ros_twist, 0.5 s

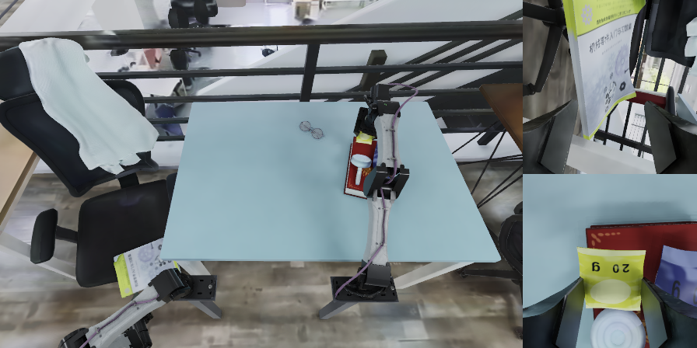R 570 -379 125, 50 -17 -85, -31 -95 2, 56. L -5 549 -253, 75 58 -32, 28 15 95, 70. Camera -181 30 974, 55 1 -84, 1 -100 -1

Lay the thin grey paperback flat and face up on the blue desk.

right_twist: {linear: {x: 0.001, y: -0.003, z: -0.020}, angular: {x: 0.00, y: 0.01, z: 0.00}}
right_gripper: {position: 0.016}
left_twist: {linear: {x: 0.008, y: 0.000, z: -0.058}, angular: {x: 0.00, y: -0.01, z: 0.00}}
left_gripper: {position: 0.070}
